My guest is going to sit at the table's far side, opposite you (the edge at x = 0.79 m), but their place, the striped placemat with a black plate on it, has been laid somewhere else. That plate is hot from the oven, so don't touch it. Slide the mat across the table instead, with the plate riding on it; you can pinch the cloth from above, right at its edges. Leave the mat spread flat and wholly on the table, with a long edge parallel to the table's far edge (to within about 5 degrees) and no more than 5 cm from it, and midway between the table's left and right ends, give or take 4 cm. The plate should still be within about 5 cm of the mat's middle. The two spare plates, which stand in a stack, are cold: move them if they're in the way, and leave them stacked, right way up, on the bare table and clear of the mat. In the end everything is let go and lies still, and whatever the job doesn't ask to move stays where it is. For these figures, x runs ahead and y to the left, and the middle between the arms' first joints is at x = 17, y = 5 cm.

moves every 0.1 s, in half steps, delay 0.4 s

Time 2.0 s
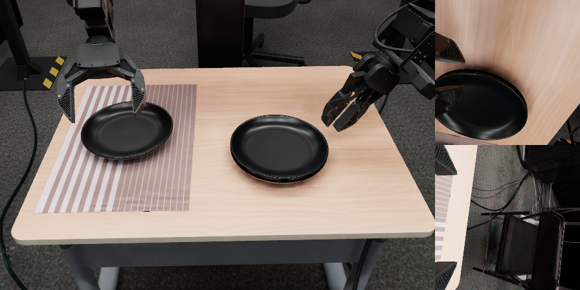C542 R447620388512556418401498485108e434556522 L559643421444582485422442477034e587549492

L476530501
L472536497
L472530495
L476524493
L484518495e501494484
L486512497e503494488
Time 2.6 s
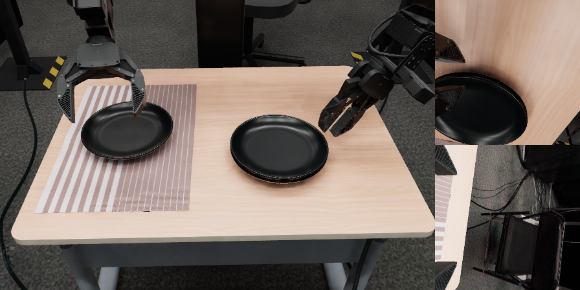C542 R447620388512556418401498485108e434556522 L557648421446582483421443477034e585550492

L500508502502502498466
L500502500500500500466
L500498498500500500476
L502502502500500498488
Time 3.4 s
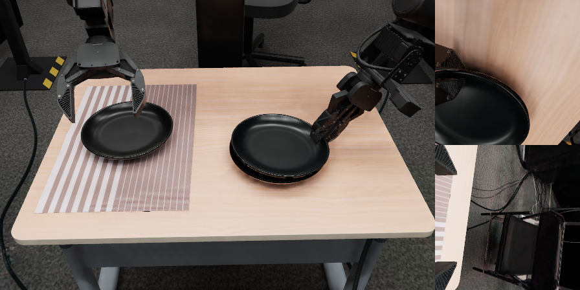C542 R447620388512556418401498485108e434556522 L552652419445582483422442477013e583549488

hold
hold
L504496504500500504490
L504490508498502510490
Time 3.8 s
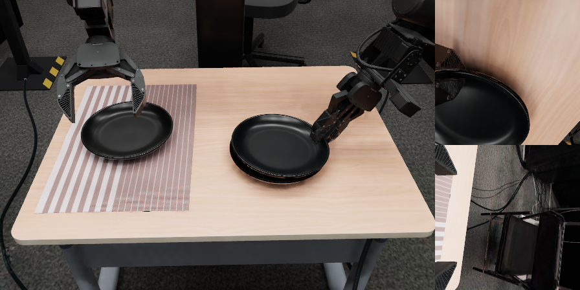C542 R447620388512556418401498485108e434556522 L552653419445582483422442477013e584549488

L509478514495500522490
L513468515491500530490
L525472529493506530491
L532476537495512526493
L540480544497522518493
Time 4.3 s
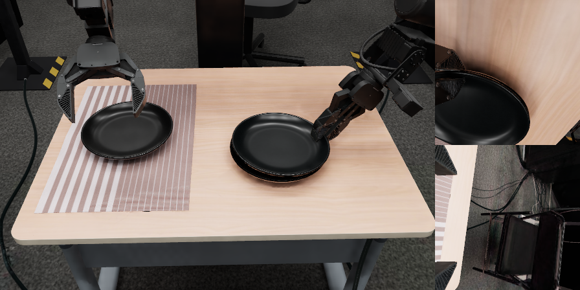C542 R447620388512556418401498485108e434556522 L553651420440578483425437479011e585548488

L546482548496530508493
L553490558498534504493
L553490560500536504493
L551492560500538502493
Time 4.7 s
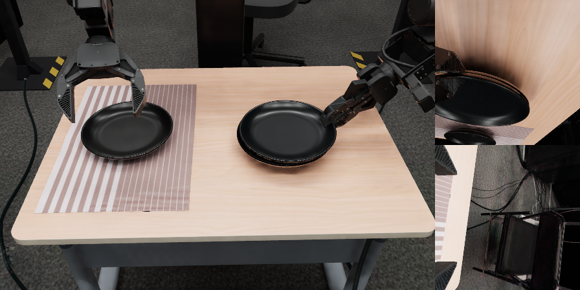C542 R447620388512556418401498485108e434556522 L558647428425564485437424486008e592545488

L549492558498538502493
L547492562500536502493
L545492564500536502493
L543494562500536502493
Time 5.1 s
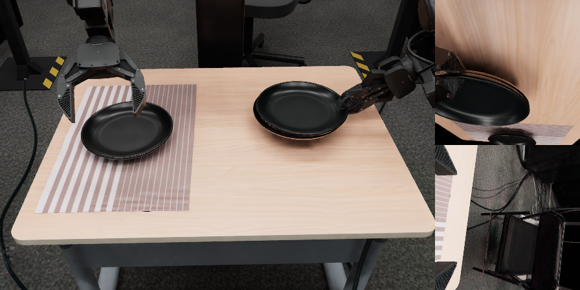C542 R447620388512556418401498485108e434556522 L570646442423563505437422503008e595541484

L539496562500534502493e513498511
L533506555498524496493
L526516547494516492493
L514520535494508492493
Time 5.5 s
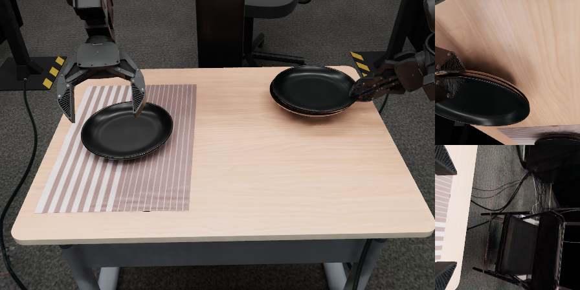C542 R447620388512556418401498485108e434556522 L581646456427564526440423521008e598540484

L505522522496502492493
L500518510498500494493
L498508506
hold
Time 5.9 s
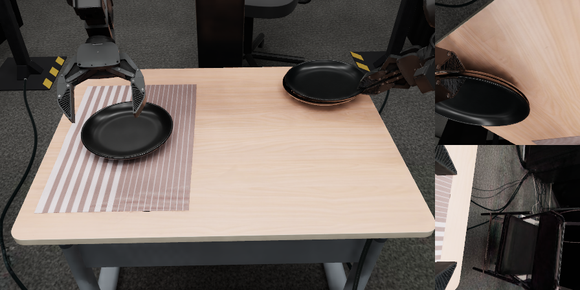C542 R447620388512556418401498485108e434556522 L588649466437569536440427533008e602539490

hold
L496500498
L496500498
L496500498
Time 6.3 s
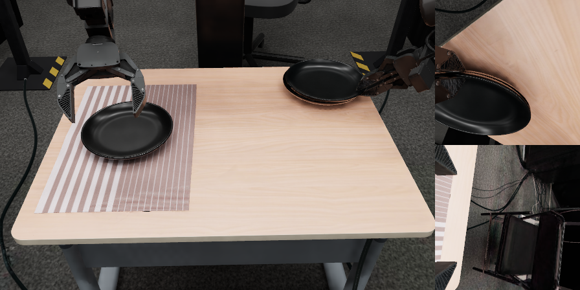C542 R447620388512556418401498485108e434556522 L589652468439571535438430535009e603539493

L496500498
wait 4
L500498498500500500520
L502496498500500500520
Re470494495 L504496496500500500516
Re460492494 L506494498500498500506
L524474491
L539454484
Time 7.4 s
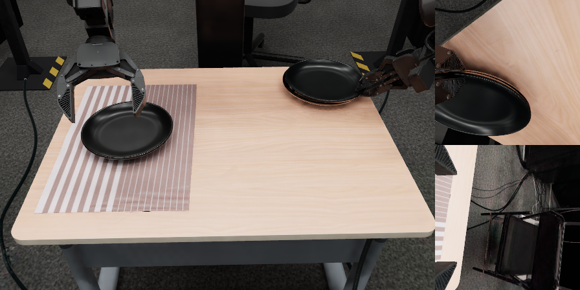C542 R447620388512556418401498485108e433556522 L589652468439571535438430535016e603539493

L539432482
Re459490490 L523418485
Re455490490 L498448490498500498500
L475486489498498496500
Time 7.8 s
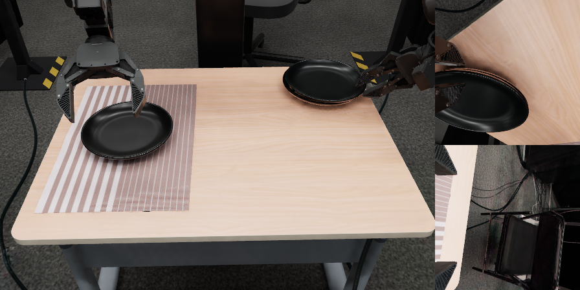C542 R447620388512556418401498484108e429556521 L591649467438571535438429534027e606538493

R501506516504508496500 L435500477496492496500
R497508530508516494500 L410500462494486494500
R497516564513532487489e508496540 L390500455492486494500
R494522586517544483489e519494555 L384500451492486492500
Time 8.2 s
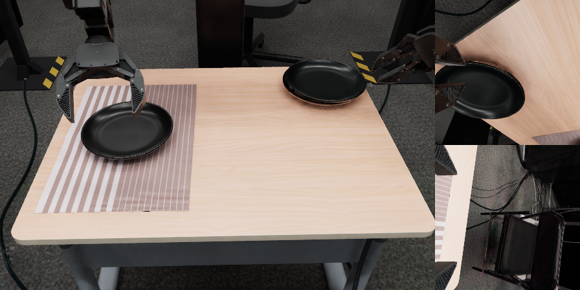C542 R446619387512556418401498484108e426555520 L595637463439572533437431535027e614531497

R501532606523548481482 L382498449490484492500
R501530610523552479487 L382498449490484492500
R499528612523554477483e549488560 L382498451492484492500
R497530614525554477488e532484551 L380496449490484494500
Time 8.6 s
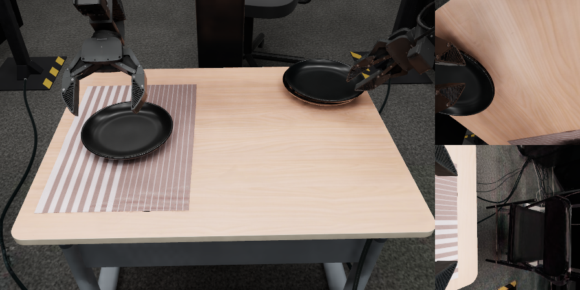C542 R445621395501561420400504502104e430555526 L576638454441578523429437531027e610535499

R497528610523552479483 L381496447490484494500
R501528610523552479488 L384498449492482494500
R505530614525552477483e487486533 L379498447492482494500
R513530614525552475488e487486529 L382498449492484494500
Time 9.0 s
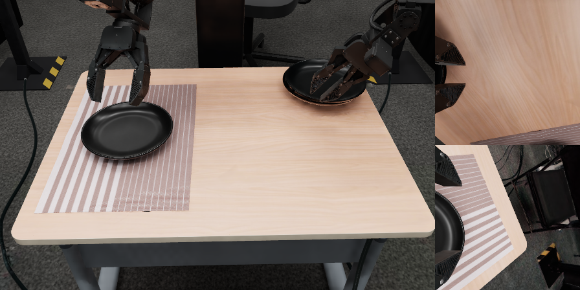C542 R444627417483574435410515541085e441553538 L552639443446583510421445527027e598545499

R507530614525550479483 L382498451492484494500e397518491
R503530614525550479487 L384500451492484492500e403508488
R509532616527552477482e485488523 L386500449490484492500
R513532618527552475487e485488521 L381498447490484492500
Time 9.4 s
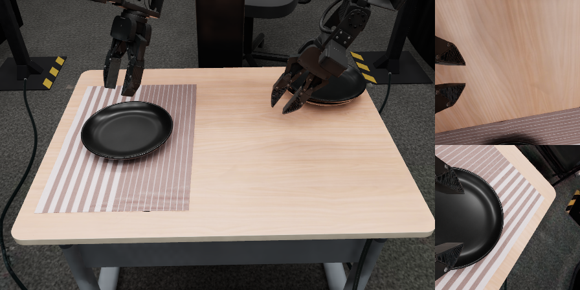C542 R442632438473586456436518575066e445550546 L529639432451587498415452521027e576554499

R509534614525544479485 L392508455494486492500
R503534614523540481490 L406516460496490492500
R507540600519528485492e477484523 L425526469496496494500
R512544588514516489500e471486519 L443534477
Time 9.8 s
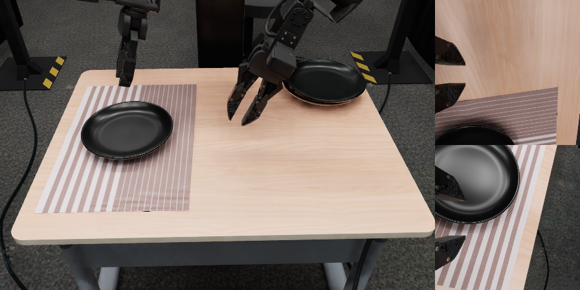C542 R441637460473594481473512595047e445548551 L505639420457589485410459513027e558556495

R509534562510504494500 L467530487
R508526550510500496500 L486522491
R509514530506498496500e468498499 L496512496
R511508524506498494500e468498497 L502504500
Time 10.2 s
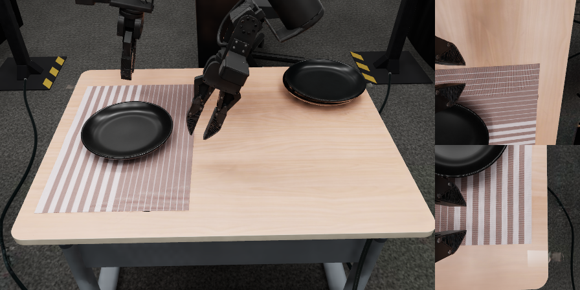C542 R440643476480598496498504600035e444545555 L487641412461590478408462507027e554553487

R511504516506498496500
R511504516506500496500
R511504516506500496500
R511504516508498496500
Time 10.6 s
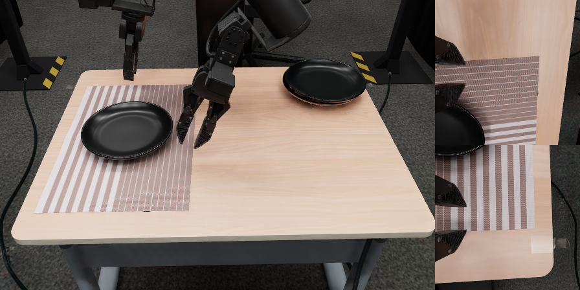C542 R440648483481598497500503600033e441544557 L482646410462590478407463508027e553549479

R507502512506498498500
R504500504
R502500504
hold
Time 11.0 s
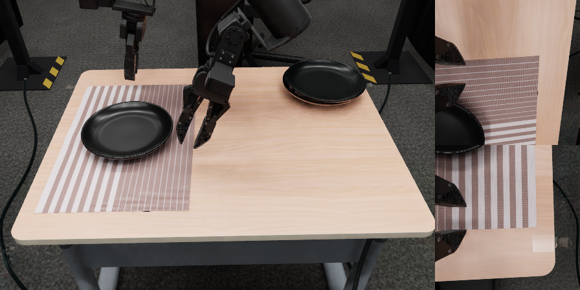C542 R440648484482598498500502600033e440544556 L482646410462590478407463508027e553549479

hold
hold
hold
hold
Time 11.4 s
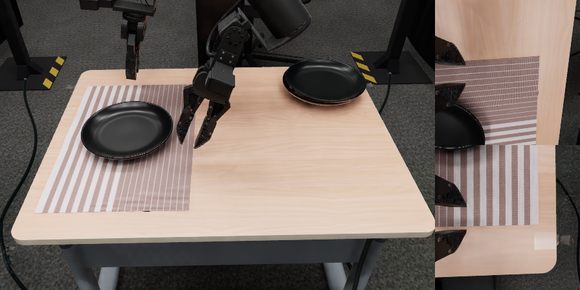C542 R441648485482598500499500600033e439544556 L482646410462590479407463509027e553549479

R500514504 L498516502500498498500
R500526508 L496528502
R500532508e475508483 L500536502
R502534502e467512475 L504534498
R498528496 L506528498
R502520498 L506522496
R500510500500500500467 L504516496500500498473
